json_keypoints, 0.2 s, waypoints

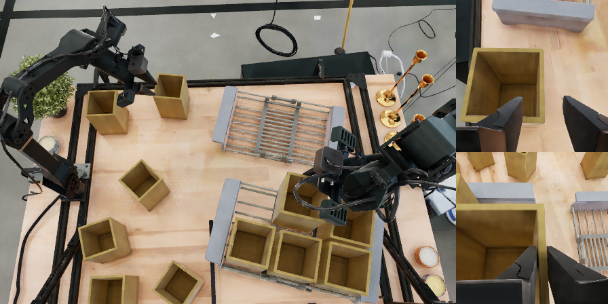R -89 -165 368, 18 60 -78, 96 -27 1, 6. L 252 202 183, -8 -63 -77, -99 13 0, 29. Camera -288 1 1034, 36 -1 -93, -4 -100 0
{"right": {"points": [-110.6, -237.8, 461.0, -101.7, -161.8, 367.7, -76.5, -168.9, 368.0]}, "left": {"points": [261.5, 278.2, 275.0, 227.7, 205.2, 182.5, 276.7, 199.1, 182.7]}}

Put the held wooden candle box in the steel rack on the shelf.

{"right": {"points": [-113.3, -240.2, 459.9, -101.8, -165.0, 366.5, -82.5, -170.4, 366.7]}, "left": {"points": [263.5, 279.3, 272.2, 228.8, 207.0, 179.6, 278.6, 200.7, 179.4]}}
